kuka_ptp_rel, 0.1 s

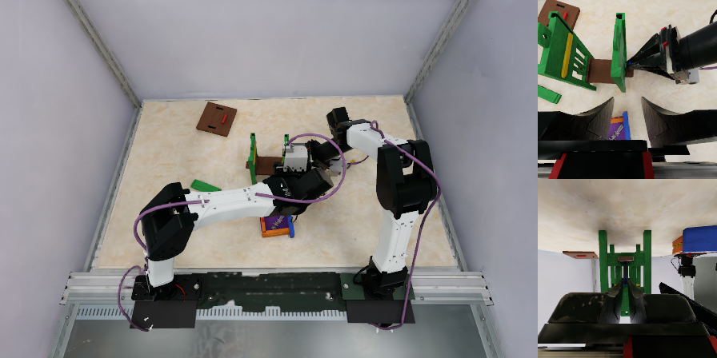R joints 12 115 80 -42 -42 110, 384 -81 100, 1 70 -71, -100 5 3, 7. L joints -66 113 84 -26 -53 -47, 300 -64 130, 86 1 -50, 0 -100 -1, 53. Camera -108 -19 862, 48 3 -88, 0 -100 -3

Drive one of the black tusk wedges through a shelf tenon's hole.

R: PTP_REL {A1 0.62, A2 0.08, A3 0.72, A4 -0.78, A5 1.73, A6 0.30}
R: GRIP(0.0)
L: GRIP(52.9)
